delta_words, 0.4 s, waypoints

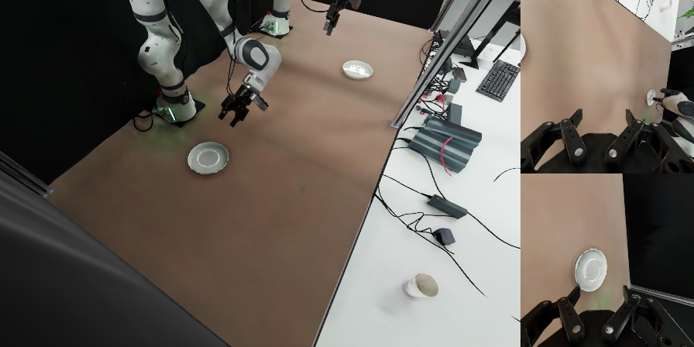R -138 708 737, -60 56 -58, -40 -83 -39, 87. L 341 578 1245, -30 82 -49, -42 -58 -70, 88. Camera 863, 1 83 56, 100 -1 0

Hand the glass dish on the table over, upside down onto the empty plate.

done
